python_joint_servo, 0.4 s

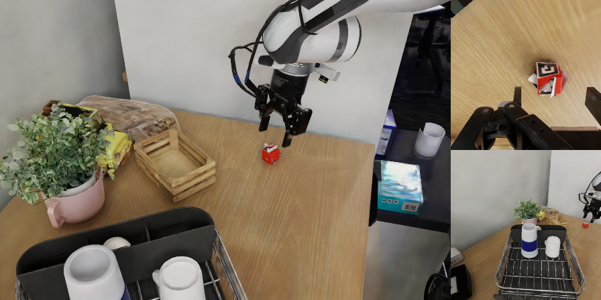R joints -25 41 -11 -97 28 134 -108, 578 -344 64, 13 18 -98, -80 59 1, 70. Camera 477 502 736, 19 -74 -64, -97 -25 0
arm.servo_j([-0.432, 0.711, -0.187, -1.697, 0.494, 2.343, -1.885])
arm.gripper.move(0.070)

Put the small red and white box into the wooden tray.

arm.servo_j([-0.446, 0.802, -0.152, -1.655, 0.503, 2.404, -1.946])
